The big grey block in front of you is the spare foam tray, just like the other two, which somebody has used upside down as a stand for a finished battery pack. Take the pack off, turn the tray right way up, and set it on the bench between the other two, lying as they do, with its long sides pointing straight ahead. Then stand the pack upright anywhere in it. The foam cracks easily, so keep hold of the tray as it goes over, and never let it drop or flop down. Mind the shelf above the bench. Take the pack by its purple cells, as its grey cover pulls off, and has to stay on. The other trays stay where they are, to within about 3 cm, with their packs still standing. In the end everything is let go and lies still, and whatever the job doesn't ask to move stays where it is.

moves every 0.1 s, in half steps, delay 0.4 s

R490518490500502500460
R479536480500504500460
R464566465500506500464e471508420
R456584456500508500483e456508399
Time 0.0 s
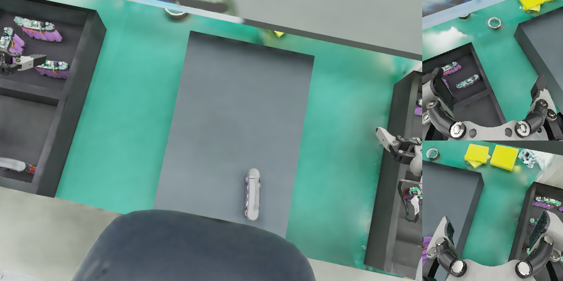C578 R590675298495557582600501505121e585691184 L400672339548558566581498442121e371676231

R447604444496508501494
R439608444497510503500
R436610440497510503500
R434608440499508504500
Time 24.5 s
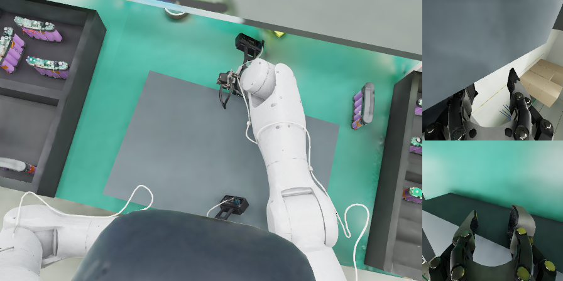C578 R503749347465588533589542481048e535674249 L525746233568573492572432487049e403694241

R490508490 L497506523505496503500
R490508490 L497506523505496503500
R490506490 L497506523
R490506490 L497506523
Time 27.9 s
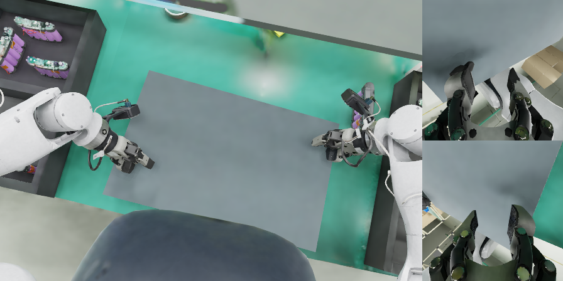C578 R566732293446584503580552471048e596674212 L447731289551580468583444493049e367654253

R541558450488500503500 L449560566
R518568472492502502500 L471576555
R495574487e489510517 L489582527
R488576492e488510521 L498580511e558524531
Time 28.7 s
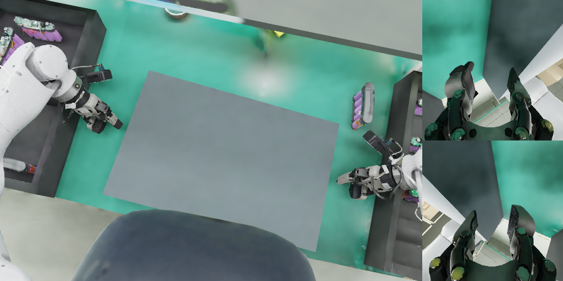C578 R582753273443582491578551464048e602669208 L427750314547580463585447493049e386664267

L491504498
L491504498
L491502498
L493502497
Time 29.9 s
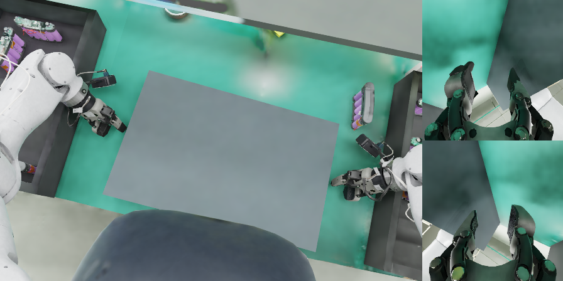C578 R581757273443582490578550464048e600670210 L427756313546581462586449494049e390665269

R480500504 L522496497
R476498503 L524498497
R480500502 L520500496
R484500503 L515500495
R486500503e504488509 L513500495
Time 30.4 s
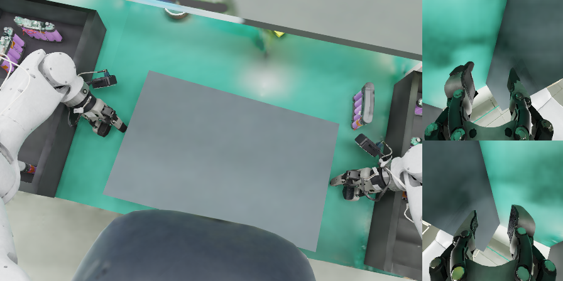C578 R579757274444582491579550465048e600670210 L429755313546581462586449494049e390665269

R486500503e506484509 L512500497e497488507
R488498503 L512500497e497486507
R485498505 L514500497
R483498506 L516500497
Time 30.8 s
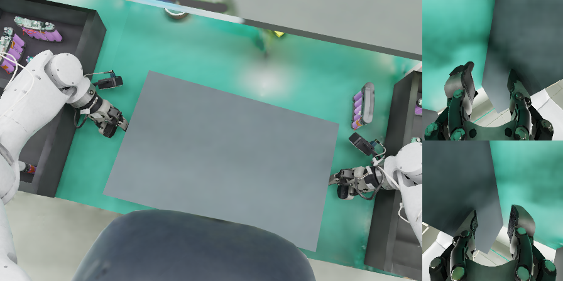C578 R576757274444582491579550464048e600670210 L432755312546581462586449494049e390665269

R483498506 L516500497
R483498506 L516500497
R483498506 L516500497
R483498506 L516500497
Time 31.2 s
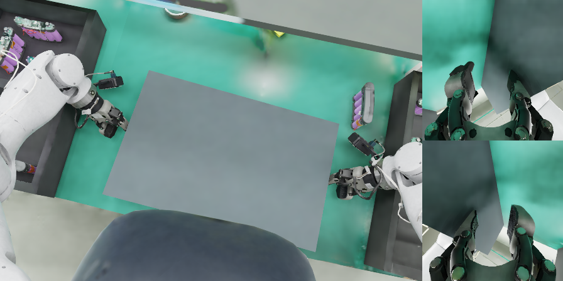C578 R576757274445583490579549464047e601668210 L432755312545581463586450495048e389663269

R483498506 L516500497
R483498506 L516500497
R483500506 L516500497
R483500506 L516500497
R483498506 L516500497
R483498506 L516500497
R483500506 L516500497
R483500506 L516500497
R483498506 L516500497
R481490506 L518490496502502498500
R479480507505498503500 L522480495503502495500
R479464507509498502500 L523466495507502492500
R479452509513498501500 L529454500510502492500
R481436514527498500500 L527438502524502489500
R479426515536496498500 L528428504534502485500
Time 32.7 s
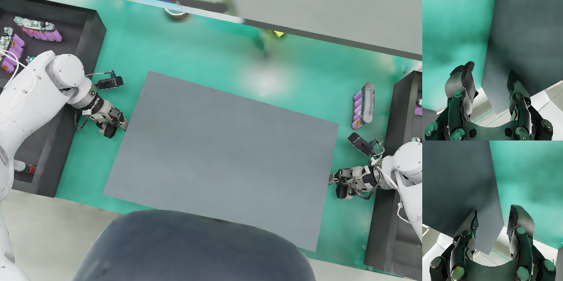C578 R575757274446583491580548464046e602667209 L432754312544582463587451494047e386662268

R480420510540496496500 L526420498539504483500
R480420510544496495500 L526420498543504483500
R481420514546494494500 L526420498543504483500
R479422517544492495500 L525424503543504483500
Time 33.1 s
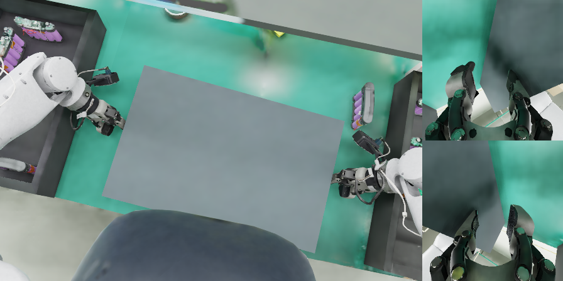C578 R576747276450586505582549472045e607661200 L432745313547585478585449487046e375655262

R481424527545494492500 L529426510545504482500
R482426532549494492500 L530428514548504484500
R483438536550492493500 L530436518548504484500
R484448538550492493500 L531446520548506484500
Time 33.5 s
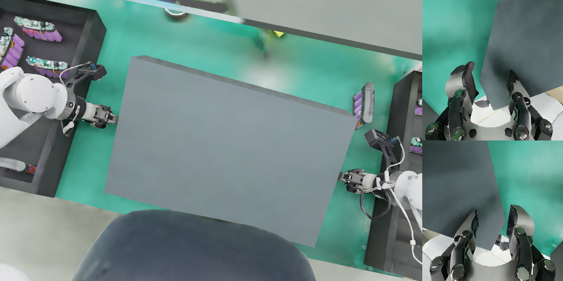C578 R576733280456584531587549489045e611650186 L432731315554584506581450470046e362645250

R485458546547494492500 L533456530548506484500
R487462552547494492500 L532462536546504484500
R486470560550492495500 L534470542547506482500
R489478562551490497500 L537476547547508480500
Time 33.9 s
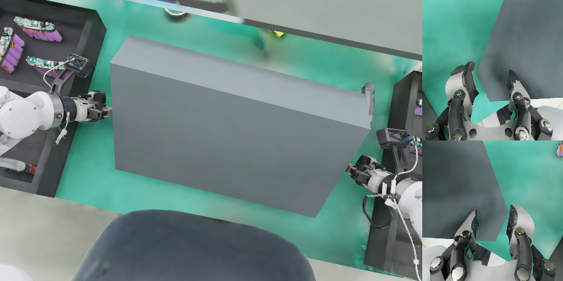C578 R578720288463571560591541508045e612642180 L433719321560571535577458453046e357638242

R489488566550490495500 L540486551547508482500
R490492570552492495500 L541490557549508481500
R490496568550492495500 L538494555547510482500
R489498566548490496500 L538496555546510484500
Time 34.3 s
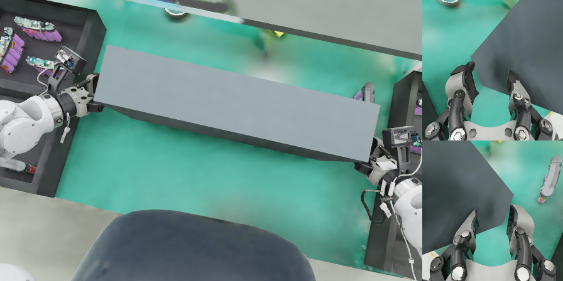C578 R580714300466548581593527524045e612645181 L435714332567549556573471438046e358640243

R489500564544490497500 L538500553544508485500e556588531
R489504564542492497500 L537504549542508485500e568590532
R485506554535492499500 L533508538532508487500
R483512545527492500500 L531512530522508489500
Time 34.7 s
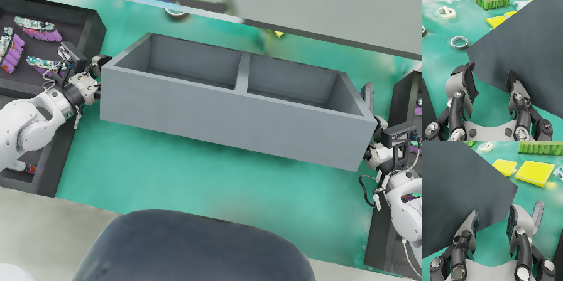C578 R583713315464516592593506536045e608660190 L439713347573516566568492427046e366655250

R478514519515494501500e467542529 L526512507512506491500
R475518497505496503500e482526504 L521518485503504495500
R469518468501496504500 L517520455499506496500
R467520450499496504500 L513520438497506497500
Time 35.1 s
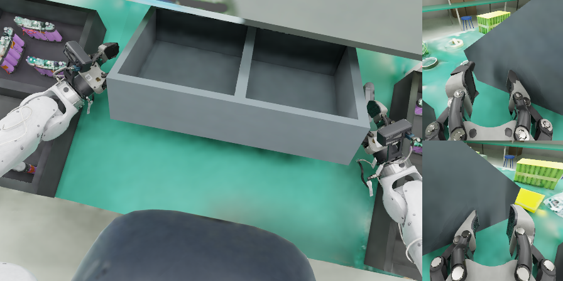C578 R585716323461498592592495539045e603670198 L441716354576499565565503424046e374666254

R462518428493494506500 L509520416491506498500
R459522415489494506500 L506518405487506499500
R458522409485494507500 L505520401481506498500
R458520411481496508500 L506518403479504498500
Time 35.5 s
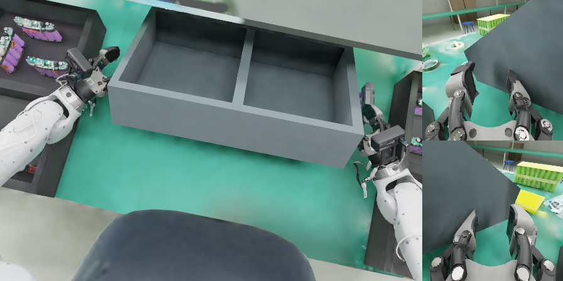C578 R583721318461497592592494538045e601673197 L439721349575498566566504425046e375668253

R460520419477496509500 L507518409477504499500e463468459
R461522422473494510500 L508520412473506500500e468468464
R460524427470494511500 L508518421469506500500
R463522432468496511500 L508520423464504502500
